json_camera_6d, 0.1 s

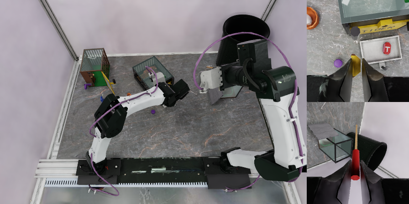R 259 -114 687, -30 -21 93, -19 -94 -27, 14. L 32 -28 982, -27 -28 92, 90 -41 14, 14. Camera 949, -4 -50 -86
{"right": {"position": [0.259, -0.114, 0.687], "rotation": [-0.934, 0.261, -0.244, -0.192, -0.942, -0.274], "gripper": 0.014}, "left": {"position": [0.032, -0.028, 0.982], "rotation": [-0.342, -0.867, -0.362, 0.900, -0.413, 0.138], "gripper": 0.014}}

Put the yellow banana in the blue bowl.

{"right": {"position": [0.259, -0.114, 0.687], "rotation": [-0.934, 0.262, -0.244, -0.193, -0.942, -0.274], "gripper": 0.000}, "left": {"position": [0.000, -0.031, 0.967], "rotation": [-0.340, -0.878, -0.336, 0.921, -0.383, 0.068], "gripper": 0.000}}
